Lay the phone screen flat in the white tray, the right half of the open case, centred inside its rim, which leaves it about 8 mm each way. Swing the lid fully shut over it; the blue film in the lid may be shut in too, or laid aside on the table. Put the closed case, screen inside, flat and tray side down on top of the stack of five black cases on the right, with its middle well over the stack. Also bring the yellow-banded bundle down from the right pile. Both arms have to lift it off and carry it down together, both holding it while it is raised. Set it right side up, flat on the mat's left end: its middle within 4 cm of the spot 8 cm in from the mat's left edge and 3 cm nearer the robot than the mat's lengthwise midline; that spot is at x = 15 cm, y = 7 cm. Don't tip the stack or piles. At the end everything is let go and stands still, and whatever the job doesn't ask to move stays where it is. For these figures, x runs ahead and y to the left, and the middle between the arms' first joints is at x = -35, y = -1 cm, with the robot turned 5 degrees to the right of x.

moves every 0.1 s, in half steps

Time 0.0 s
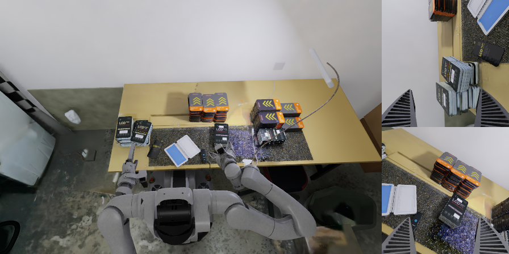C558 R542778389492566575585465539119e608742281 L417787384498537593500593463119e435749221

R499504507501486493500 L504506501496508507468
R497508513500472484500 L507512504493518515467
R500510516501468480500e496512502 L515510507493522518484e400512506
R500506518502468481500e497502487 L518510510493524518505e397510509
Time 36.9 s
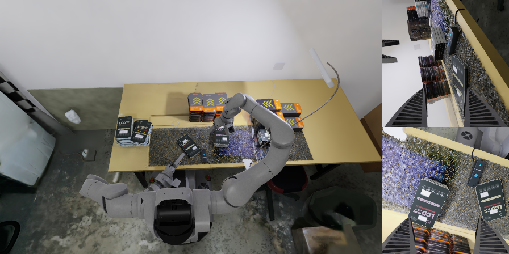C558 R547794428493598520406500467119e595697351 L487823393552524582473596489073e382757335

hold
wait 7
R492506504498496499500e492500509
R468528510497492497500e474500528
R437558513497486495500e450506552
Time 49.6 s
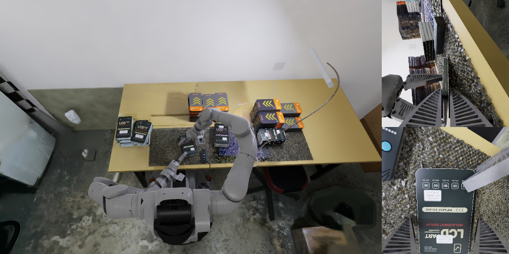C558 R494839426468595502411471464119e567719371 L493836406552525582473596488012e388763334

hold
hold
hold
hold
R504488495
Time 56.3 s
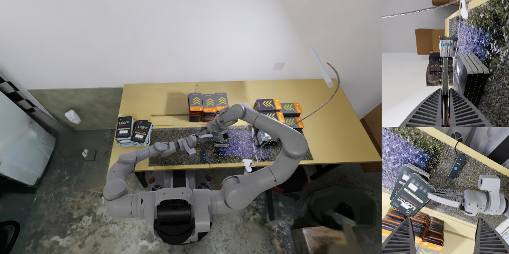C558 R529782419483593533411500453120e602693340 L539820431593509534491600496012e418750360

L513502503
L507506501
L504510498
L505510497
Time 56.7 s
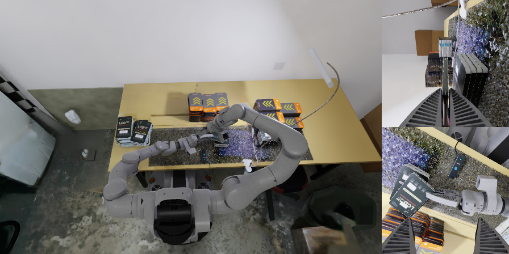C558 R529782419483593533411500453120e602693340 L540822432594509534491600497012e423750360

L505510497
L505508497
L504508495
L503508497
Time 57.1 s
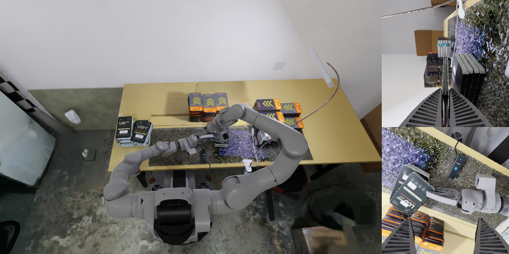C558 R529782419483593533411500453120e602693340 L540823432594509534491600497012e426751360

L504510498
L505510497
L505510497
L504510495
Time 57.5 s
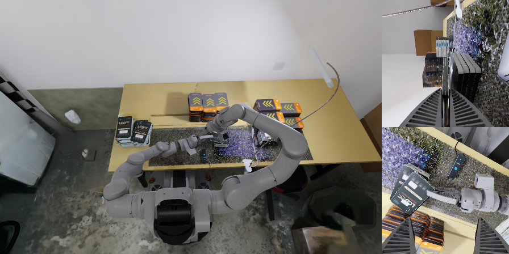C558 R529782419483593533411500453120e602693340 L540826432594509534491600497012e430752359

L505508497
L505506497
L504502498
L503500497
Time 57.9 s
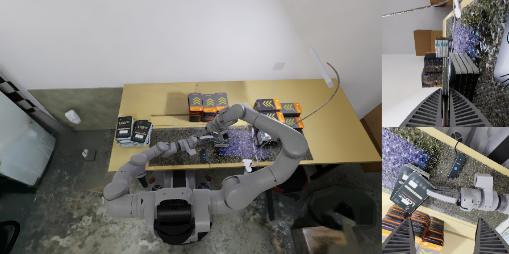C558 R529782419483593533411500453120e602693340 L540827432594509534491600497012e433753359

L503500497
L503500497
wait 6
L500500500500500500528
L500500500500500500528
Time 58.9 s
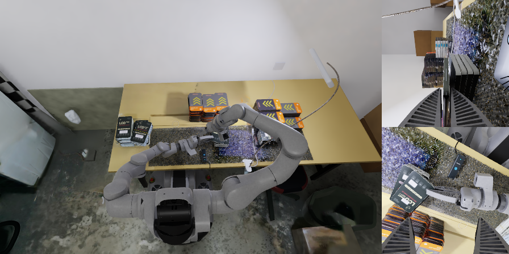C558 R529782419483593533411500453120e602693340 L541827431594509533491600497025e433753359

L500500500500500500524
L500500500500500500505
hold
hold
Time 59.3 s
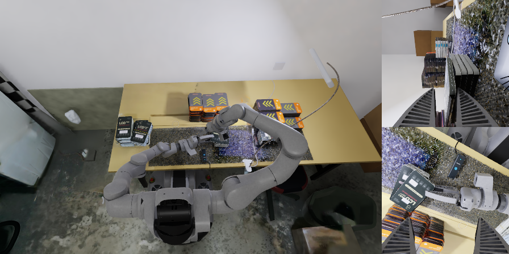C558 R529782419483593533411500453120e602693340 L541827431594509533491600497039e433753359

hold
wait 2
L488498495
L478498492
L466496498e448500501
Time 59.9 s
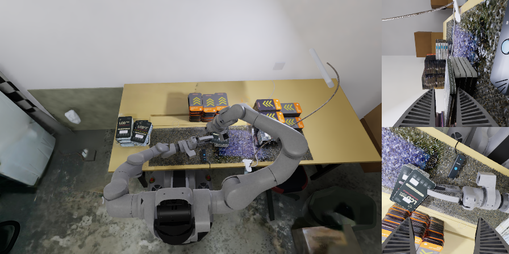C558 R529782419483593533411500453120e602693340 L539826429594509532492600496039e427752359

L476496504
L467482502
L458466494
L443434497502498504500
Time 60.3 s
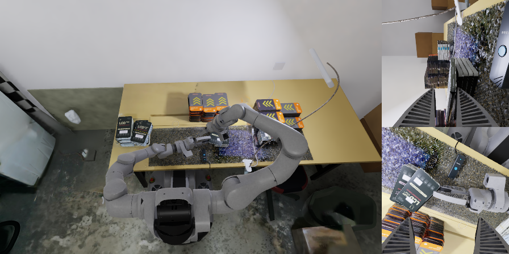C558 R529782419483593533411500453120e602693340 L533822426594510532491599496039e413749359

L438412500501500508500
L428410506502502523500e363424484
L422422506503506534500e377410479
L416430498504508537500
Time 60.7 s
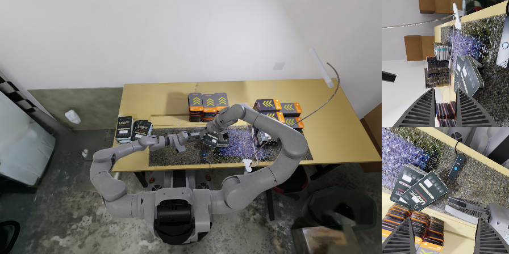C558 R529782419483593533411500453120e602693340 L521808424592526528473596497039e390734357

L420426499504508537500
L422422503505508538500
L423420502504508539500
L423420502504508539500
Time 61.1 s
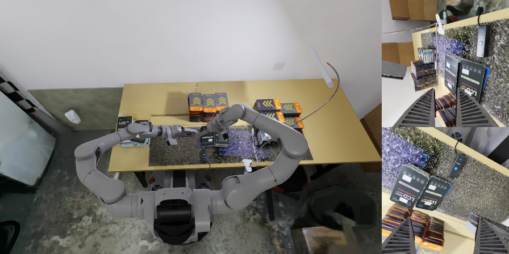C558 R529782419483593533411500453120e602693340 L506795423583551523448585500039e378716354

L425420500505508538500e471422479
L456446503505506522500e483460486
L486480501503502505500
hold
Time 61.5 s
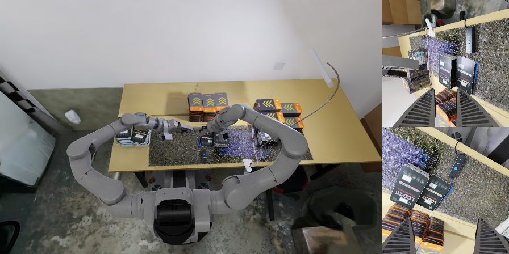C558 R529782419483593533411500453120e602693340 L499787423577561521437578504039e375707351

hold
L497498503
L497498503
L499498504
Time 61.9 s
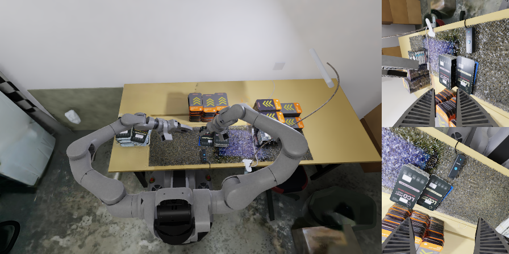C558 R529782419483593533411500453120e602693340 L499787422577561521437578504039e375708351

hold
hold
L497506500500502503500e505496504
L493522496500506510500e514484514
L482542490500514518500e530468527
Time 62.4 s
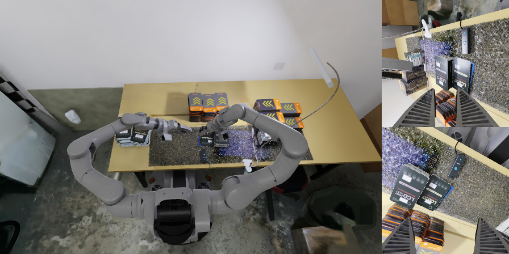C558 R529782419483593533411500453120e602693340 L497791422574564519434575505039e377705353

L463552495503520528500e542452534
L435556504505524538500e554436539
L398554517505524548500e563422536
L358540534505520553500e568410527
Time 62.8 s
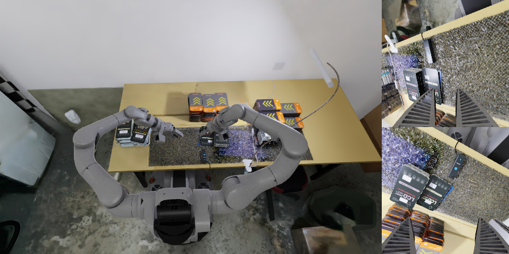C558 R529782419483593533411500453120e602693340 L483805421558581510419557515039e386696359

L322514550509516559500e568404517
L297480564510512560500e566402505
L294448569511506556500e562410497
L309428563510500547500e552422491
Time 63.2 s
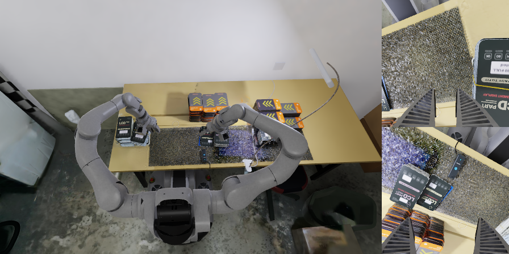C558 R529782419483593533411500453120e602693340 L437805432518598512404515523039e399677361

L349422552508498538500e539440488
L408440533507498524500e526462490
L463472511502500510500e512482495
L493490502
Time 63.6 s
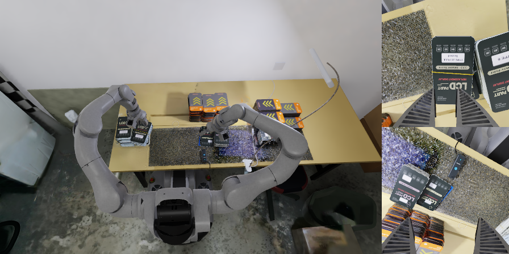C558 R529782419483593533411500453120e602693340 L421796438504599515402501522039e404670360

hold
hold
hold
hold
hold
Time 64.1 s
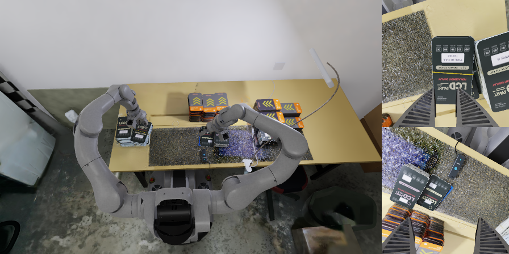C558 R529782419483593533411500453120e602692341 L421796438504599515403501522039e404670360

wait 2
R496512502497504500500e498500506
R485542506492514504500e485500524
R474584510483526504500e471504548
R474622512477538502500e454512568
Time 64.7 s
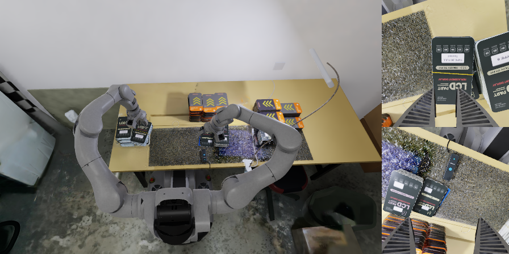C558 R526793421484595528406494466120e598693347 L421796437504599515403501522039e404670360

R482650509476546498500e441524578
R496662502476548491500e435536579
R508656494480546486500e434542570
R516630487485538487500e443542554
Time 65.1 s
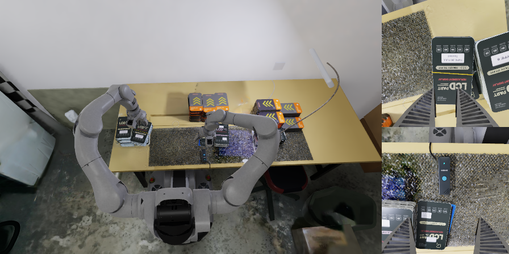C558 R525821421496599517400496499120e587698360 L421796437504599515403501522039e404670360

R513584487490522490500e463530532
R507538495497508495500e482516516
R503514497
R501504498
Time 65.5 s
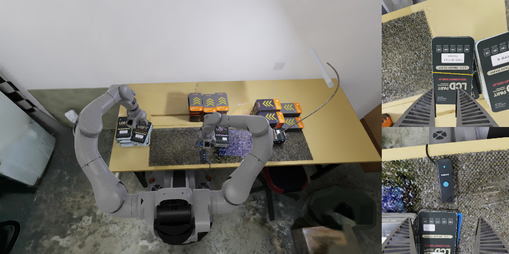C558 R527829420500599514400500505120e583701364 L421796437504599515403500522039e404670360

hold
hold
hold
R500504497
hold
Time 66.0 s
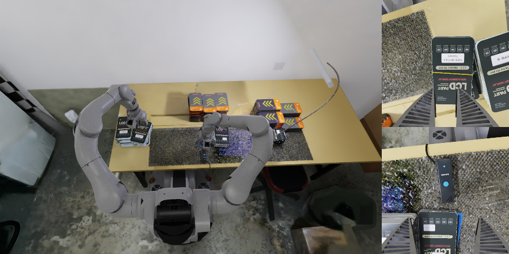C558 R527829420501599514400500505120e583702364 L421796437504599515403500522039e404670360

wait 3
R500502500
R500504500
R502506501
R503506503
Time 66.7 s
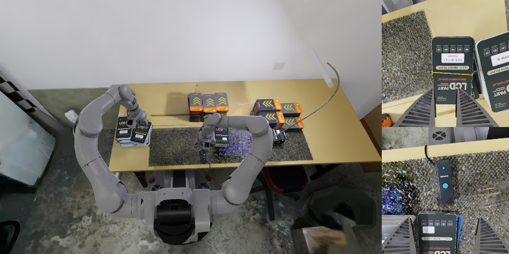C558 R526830419500599514400499505120e583702364 L421796437504599515403500522039e404670360

R505504504
R503504505
R505504507
R505504507
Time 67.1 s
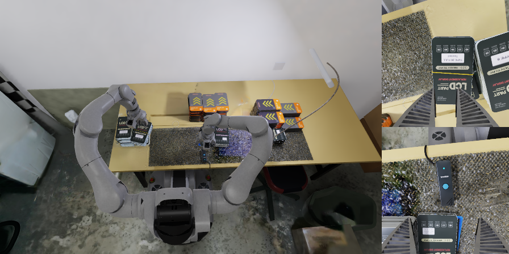C558 R527831419500599513400499505120e583703364 L421796437504599515403500522039e404670360

R505504507
R503506505
R503506505
R503504505
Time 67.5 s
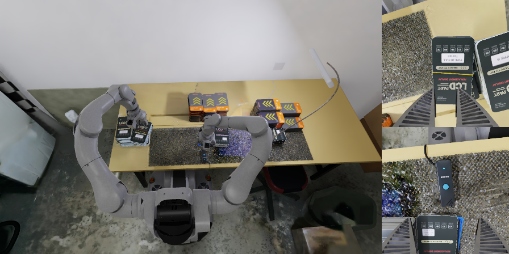C558 R527832419500599513400499505120e582703364 L421796437504599515403500522039e404670360

R505502507501502498500
R505504507
R506504505
R505504504
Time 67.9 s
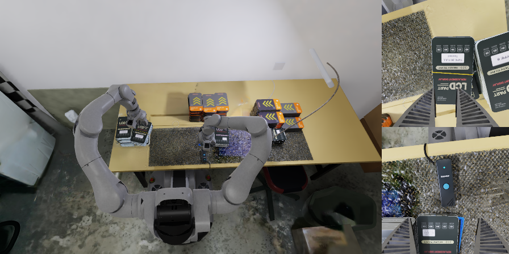C558 R527833419501599514400500506120e582704364 L421796437504599515403500522039e404670360

R503506505
R503506505
R503504505
R505504507
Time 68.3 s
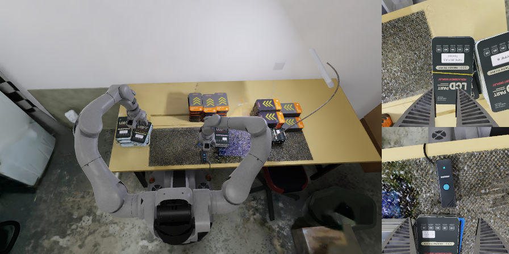C558 R527834419501599513400500506120e582704364 L421796437504599515403500522039e404670360

R505506507
R503506505
R503502505
R503502505
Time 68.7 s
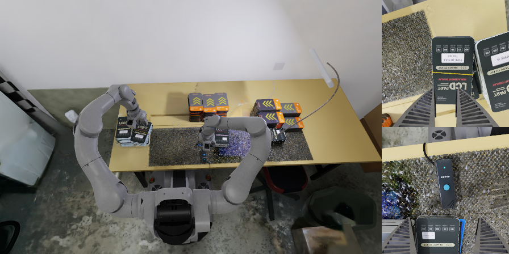C558 R527835419501599513400500506120e582705364 L421796437504599515403500522039e404670360

R505504507
R505506507
R504504508
R502504507
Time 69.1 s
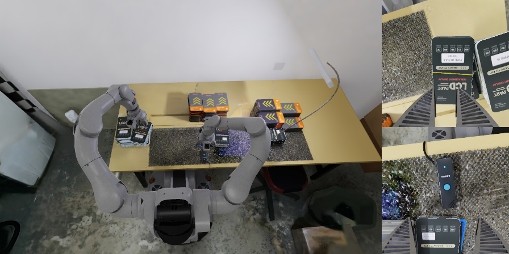C558 R527836420501599513400500506120e582705365 L421796437504599515403500522039e404670360

R503504505
R503504505
R502504507
R502504507
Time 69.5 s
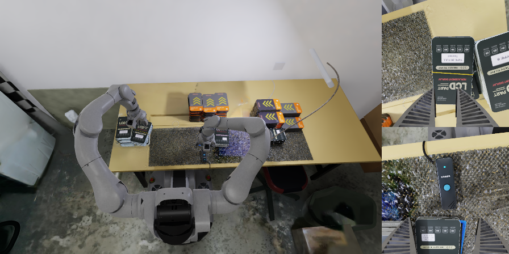C558 R527837420501599513400500506120e581706365 L421796437504599515403500522039e404670360

R502504507
R504504508
R504504508
R503504505
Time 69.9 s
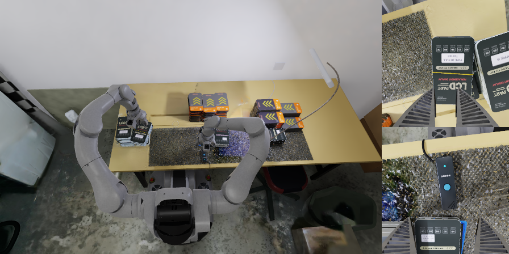C558 R527838420501599513400500506120e581706365 L421796437504599515403500522039e404670360

R503504505
R502506507
R502504507
R503504505
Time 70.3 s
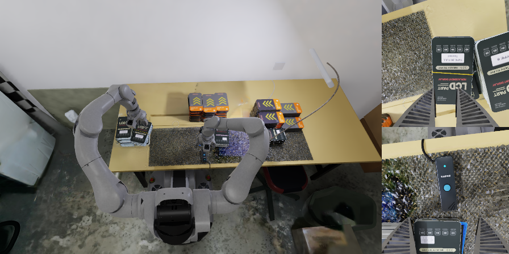C558 R527839420501599513400500506120e581707365 L421796437504599515403500522039e404670360

R502504507
R502504507
R502504507
R504504508
